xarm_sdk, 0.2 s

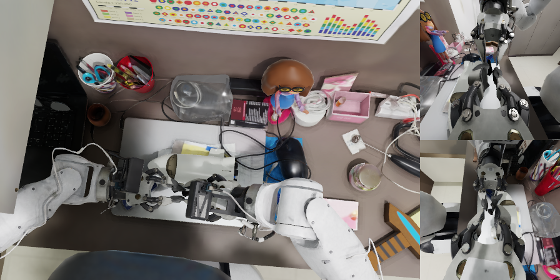R 290 -7 162, 8 86 -50, 100 -7 5, 22. L 292 13 144, -3 -100 -1, -100 3 0, 8. Camera 203 -59 1029, 23 2 -97, 9 -100 0
right.set_servo_cartesian([290.2, -7.3, 161.5, 174.0, -59.7, 91.4])
right.set_gripper_position(155)
left.set_servo_cartesian([291.7, 12.9, 144.3, 165.0, -89.4, -76.8])
left.set_gripper_position(57)

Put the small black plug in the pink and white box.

right.set_servo_cartesian([290.2, -7.3, 161.5, 173.9, -59.7, 91.6])
right.set_gripper_position(109)
left.set_servo_cartesian([291.7, 13.0, 144.2, 173.6, -89.4, -85.4])
left.set_gripper_position(10)
